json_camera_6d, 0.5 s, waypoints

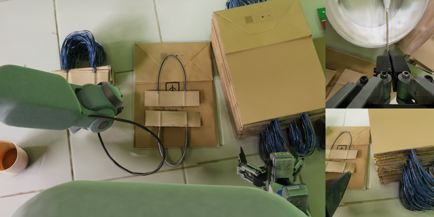R 231 85 991, -6 -59 80, 100 -10 0, 101. L -137 -35 1193, 3 -11 99, -58 -81 -7, 2. Camera 1196, 0 -27 -96
{"right": {"position": [0.231, 0.085, 0.991], "rotation": [-0.076, -0.798, -0.598, 0.995, -0.098, 0.004], "gripper": 0.101}, "left": {"position": [-0.137, -0.035, 1.193], "rotation": [-0.818, 0.569, 0.086, -0.575, -0.815, -0.075], "gripper": 0.002}}

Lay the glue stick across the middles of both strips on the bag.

{"right": {"position": [0.231, 0.085, 0.991], "rotation": [-0.076, -0.798, -0.598, 0.995, -0.098, 0.004], "gripper": 0.101}, "left": {"position": [-0.132, -0.048, 1.148], "rotation": [-0.776, 0.630, 0.038, -0.630, -0.772, -0.084], "gripper": 0.000}}
